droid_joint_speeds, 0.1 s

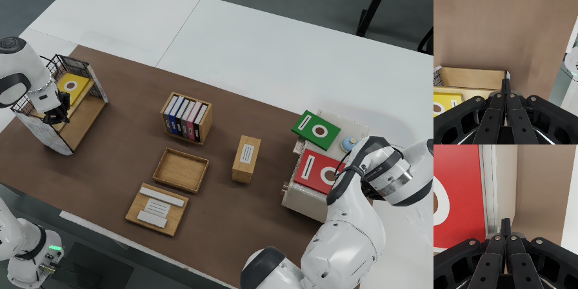R joints -28 4 0 -104 9 104 -26, 521 -625 219, 1 18 -98, -5 -98 -18, 0. L joints -28 -35 11 -129 9 96 68, 375 366 305, 3 5 -100, -99 -10 -3, 0. Camera 5 -341 1189, 46 19 -87, 38 -93 0

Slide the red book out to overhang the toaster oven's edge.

[0.00, -0.01, 0.00, 0.00, 0.00, -0.01, 0.00, 1.00, 0.00, 0.02, 0.00, 0.02, -0.01, -0.01, 0.01, 1.00]
